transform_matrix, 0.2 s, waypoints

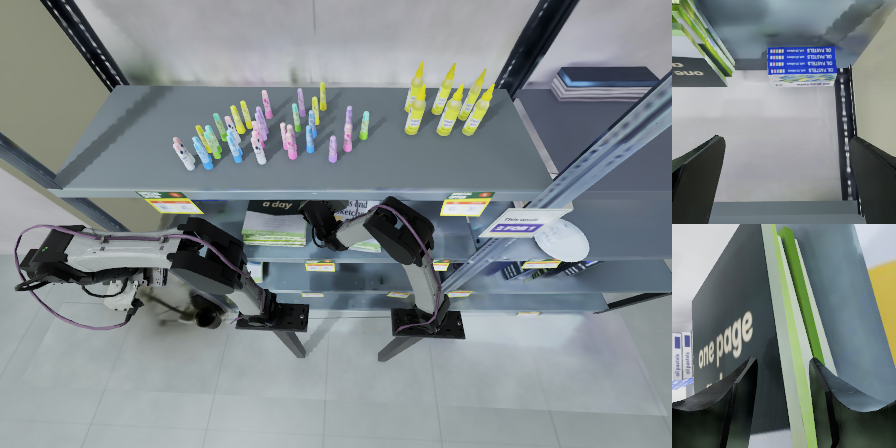R 372 159 68, 90 25 -35, -14 -59 -79, 36. L 106 510 238, 49 3 -87, -3 100 2, 87. Camera -194 42 859, 53 1 -85, 4 -100 1
right matrix: 0.406 -0.139 0.903 0.372 -0.766 -0.591 0.253 0.159 0.498 -0.795 -0.346 0.068; gripper: 0.036
left matrix: -0.873 -0.031 0.486 0.106 -0.019 0.999 0.029 0.510 -0.487 0.017 -0.873 0.238; gripper: 0.087

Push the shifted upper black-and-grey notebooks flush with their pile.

right matrix: 0.406 -0.144 0.902 0.376 -0.764 -0.596 0.249 0.168 0.502 -0.790 -0.352 0.073
left matrix: -0.873 -0.031 0.487 0.106 -0.019 0.999 0.029 0.509 -0.488 0.016 -0.873 0.238
